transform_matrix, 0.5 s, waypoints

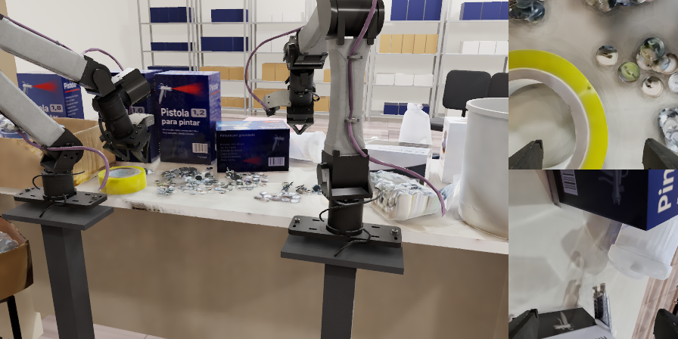R 397 -150 165, 61 12 -78, 76 17 62, 57. L 198 237 89, 48 -3 -88, -8 -100 -1, 50. Camera -741 -349 392, 92 26 -30, 27 -96 0
right matrix: -0.211 0.763 0.612 0.397 0.977 0.172 0.122 -0.150 -0.013 0.624 -0.782 0.165; gripper: 0.057
left matrix: 0.876 -0.076 0.476 0.198 -0.071 -0.997 -0.030 0.237 0.477 -0.007 -0.879 0.089; gripper: 0.050

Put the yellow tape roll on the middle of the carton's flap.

right matrix: -0.117 0.719 0.685 0.382 0.993 0.092 0.074 -0.213 -0.010 0.689 -0.724 0.193; gripper: 0.090
left matrix: 0.870 -0.073 0.487 0.208 -0.065 -0.997 -0.034 0.236 0.488 -0.002 -0.873 0.045
